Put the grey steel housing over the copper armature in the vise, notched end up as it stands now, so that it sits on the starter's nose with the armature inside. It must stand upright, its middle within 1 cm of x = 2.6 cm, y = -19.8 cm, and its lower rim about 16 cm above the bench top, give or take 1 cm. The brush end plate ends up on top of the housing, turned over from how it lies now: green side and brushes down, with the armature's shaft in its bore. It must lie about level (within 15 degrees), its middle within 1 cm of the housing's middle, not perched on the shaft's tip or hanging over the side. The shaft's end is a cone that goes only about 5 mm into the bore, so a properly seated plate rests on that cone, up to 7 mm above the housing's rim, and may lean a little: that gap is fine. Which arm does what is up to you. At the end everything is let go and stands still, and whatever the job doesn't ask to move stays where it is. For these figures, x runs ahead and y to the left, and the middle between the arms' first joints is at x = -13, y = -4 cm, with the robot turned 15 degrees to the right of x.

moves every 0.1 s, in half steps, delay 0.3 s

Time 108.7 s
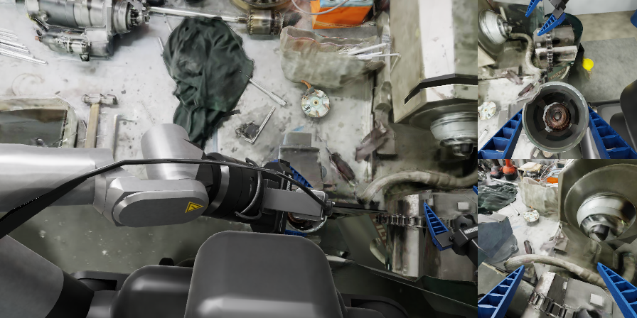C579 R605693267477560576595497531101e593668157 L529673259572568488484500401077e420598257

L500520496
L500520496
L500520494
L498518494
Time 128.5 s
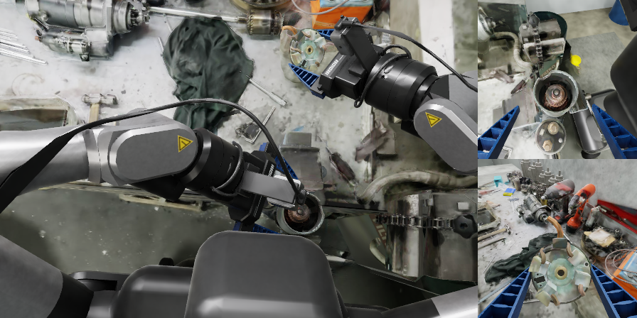C579 R530668334435550557562492578076e610628237 L521675261569568475468498405102e419598256

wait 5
L512514499e513502511
L540542492e540510534
L559562478e561518550
L548554473e553520543
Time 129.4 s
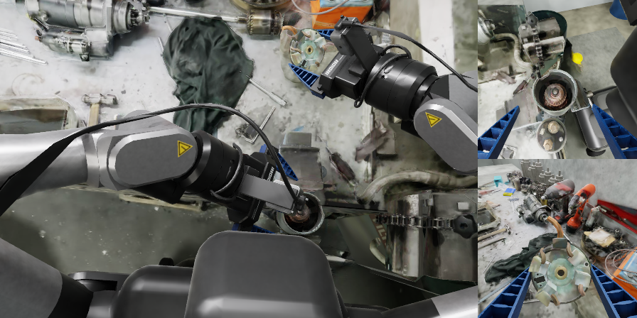C579 R530668334435550557562492578076e610628237 L521675261569568476467500406102e420598256

L523526483e525510520
L506506494
hold
hold
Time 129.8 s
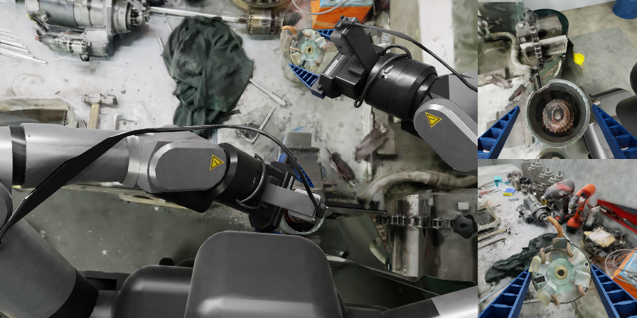C579 R530668334435550557562492578076e610628237 L530685258569568476467500406102e428600262

hold
L502500498500500500460
L502500498500500500460
L502500498500500500460
L500500500500500500460
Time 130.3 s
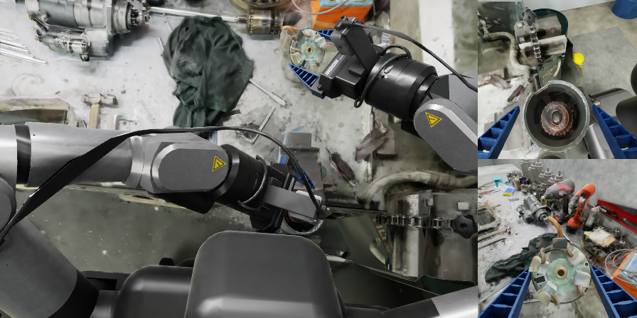C579 R530668334435550557562492578076e610628237 L530685258569568476467500406095e429600263

L500500500500500500460
L500500500500500500460
L498498500
L496496500
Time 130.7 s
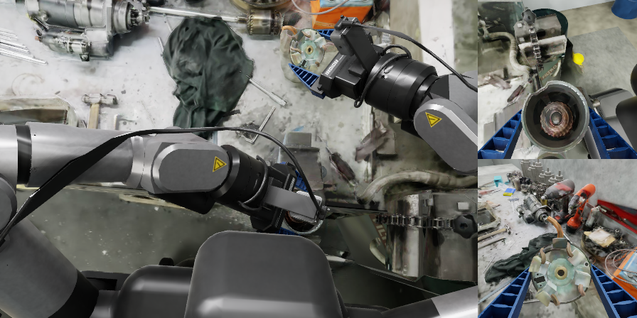C579 R530668334435550557562492578076e610628237 L530685258569568476467500406078e429600263

L496496500
L494498500
L494498500
L494498502
L496498500
L498500500
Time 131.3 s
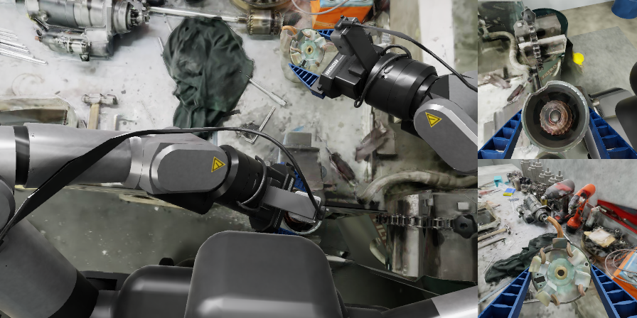C579 R530668334435550557562492578076e610628237 L530685258569568476467500406078e429600263

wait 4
L498500502
L496500502
L496500502500500500524
L498500502500500500524
L500500502500500500520
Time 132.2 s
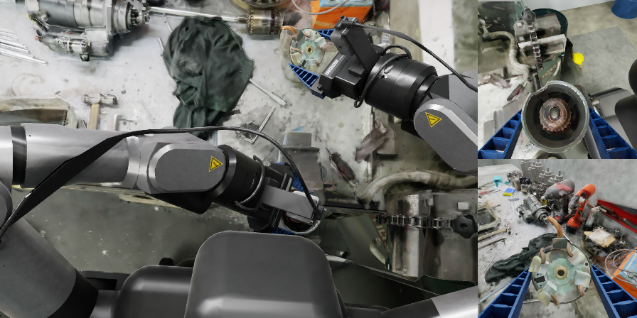C579 R530668334435550557562492578076e610628237 L529685258569568476467500406078e428600263

hold
hold
hold
hold
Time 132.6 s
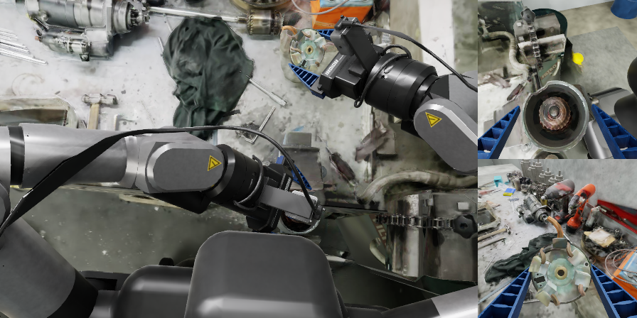C579 R530668334435550557562492578076e610628237 L529685258569568476467500406100e427601263

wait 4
L498494498490496499500e490508505
L494478498466482494500e465526514
L488450507433464486500e431550522
L479426521410454478500e407570520
L467408548398448470500e394582507
L452400573398448466500e395582490
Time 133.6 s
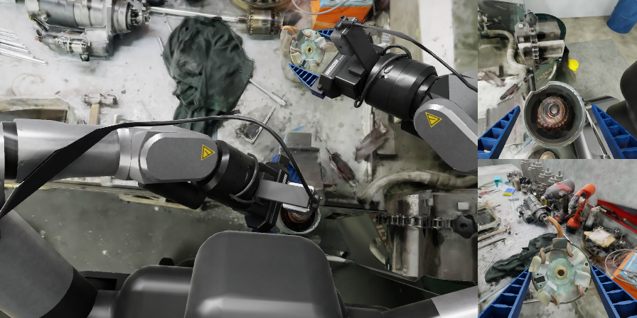C579 R530668334435550557562492578076e610628237 L528682257573561470475484405100e422604264

L440408592410452464500e406572476
L439430588432462468500e428554470
L454460563459476481500e456534477
L480484527483490491500e481514489
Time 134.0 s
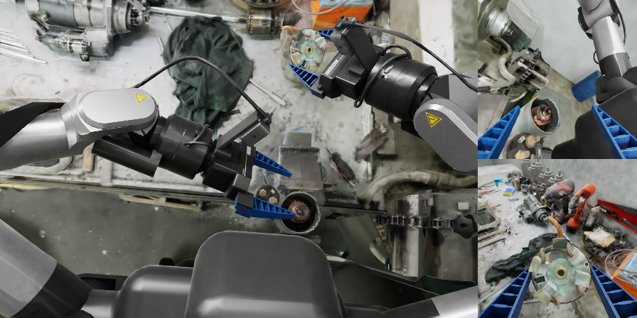C579 R530668334435550557562492578076e610628237 L519661270595515472494421438100e402620264

L496494506
hold
hold
hold
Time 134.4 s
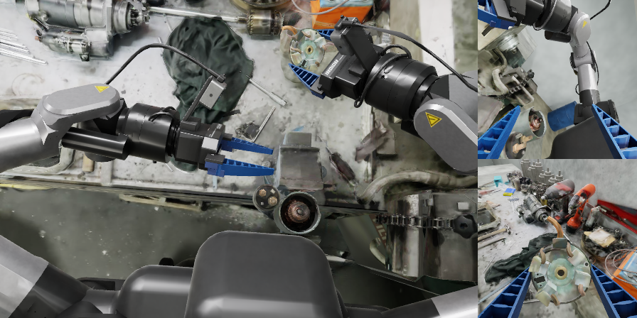C579 R530668334435550557562492578076e610628237 L513656278598502481493412453100e395625261

L505498510492498499500e502504504
L516498535470492496500e513518523
L531502572439486492500e527540544
L541510606415484483500e540566562
L542522630400480474500e546592565
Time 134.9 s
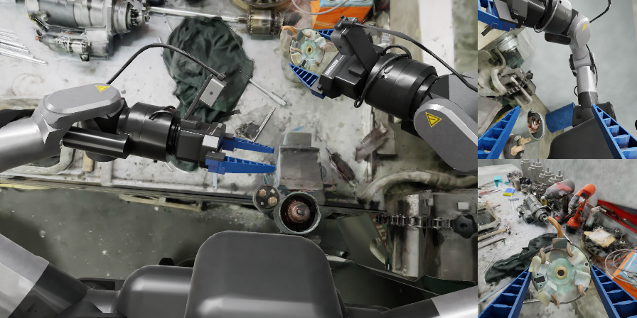C579 R530668334435550557562492578076e610628237 L514655280598500482492409458100e396627263

L535538644392478469500e548610555
L521554645394480465500e547618539
L506564634405480462500e542614523
L497562606426482467500e533594510
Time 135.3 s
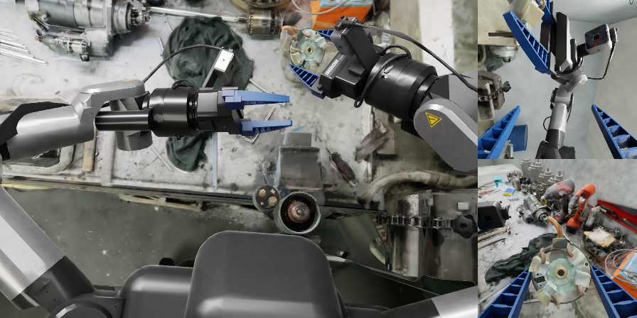C579 R530668334435550557562492578076e610628237 L522657303598480502480404519100e404641273

L494544564455488479500e520560503
L496518526483494491500e508524500
L498502506
hold
